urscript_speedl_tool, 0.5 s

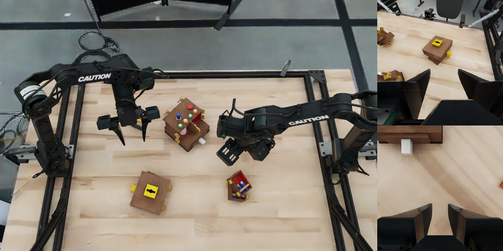R 141 960 377, -20 96 17, 68 1 74, 22. L -182 897 367, 14 69 -71, -97 -6 -24, 57. Camera 1022, -1 91 42, 100 1 0

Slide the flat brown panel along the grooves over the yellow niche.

speedl(in_tool([0.000, 0.000, 0.000, 0.00, 0.00, 0.00]), a=5) # right
rq_move(185) # right
speedl(in_tool([0.046, 0.014, 0.036, -0.19, -0.25, 0.16]), a=5) # left
rq_move(68) # left
